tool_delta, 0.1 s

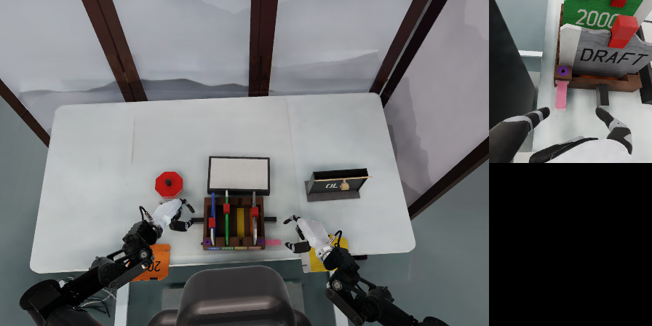R 145 1189 337, -71 71 4, -5 -11 99, 53, tips -33 120 188, -38 187 193, -34 130 137, -57 132 135, -75 133 133. L -138 1209 395, 78 63 0, -1 0 100, 25, tips 47 129 182, 54 169 189, 48 129 136, 70 131 131, 89 132 128. Camera 1275, 2 90 43, 100 -2 0

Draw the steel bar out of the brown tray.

R514489510506503500499t500500500i500500500 L500500500500500500505t500501500i500500500
